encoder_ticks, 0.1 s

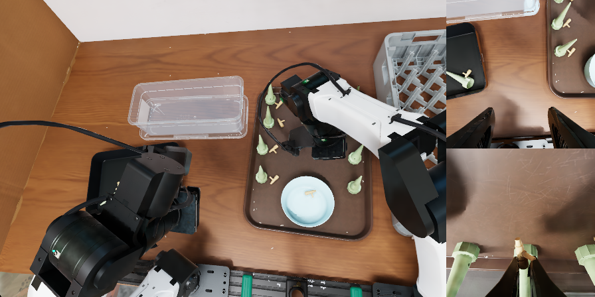R joints 36 125 94 -73 16 -51, 320 -91 54, -4 -35 -94, 100 -5 -3, 8. L joints -29 45 64 -83 -12 -23, 150 205 249, 50 -3 -87, -6 -100 0, 43. Camera 40 24 754, 37 22 -91, 10 -98 -19
2458,3469,3117,1221,2226,1463,8,1719,2557,2772,1108,1916,1788,43

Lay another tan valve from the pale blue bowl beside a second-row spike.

2456,3469,3100,1237,2247,1424,2,1719,2557,2772,1108,1916,1788,44
